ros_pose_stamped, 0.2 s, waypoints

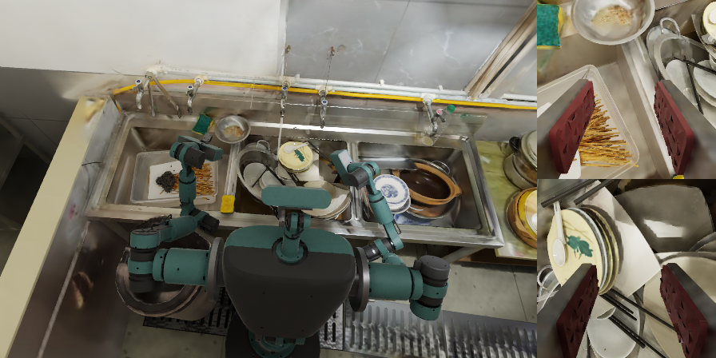R 530 -202 255, 45 34 -83, -61 -56 -56, 33. L 504 304 400, 58 -20 -79, -34 -94 -1, 32. Camera -175 50 1464, 46 2 -89, 7 -100 2
right_pose: {position: {x: 0.5301, y: -0.2020, z: 0.2549}, orientation: {x: -0.871, y: 0.394, z: -0.141, w: 0.257}}
right_gripper: {position: 0.0329}
left_pose: {position: {x: 0.5040, y: 0.3038, z: 0.3997}, orientation: {x: 0.933, y: -0.163, z: 0.318, w: 0.051}}
left_gripper: {position: 0.0319}

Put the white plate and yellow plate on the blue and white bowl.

right_pose: {position: {x: 0.5478, y: -0.1494, z: 0.2343}, orientation: {x: -0.870, y: 0.399, z: -0.130, w: 0.260}}
right_gripper: {position: 0.0323}
left_pose: {position: {x: 0.5037, y: 0.3053, z: 0.3982}, orientation: {x: 0.934, y: -0.159, z: 0.317, w: 0.050}}
left_gripper: {position: 0.0306}
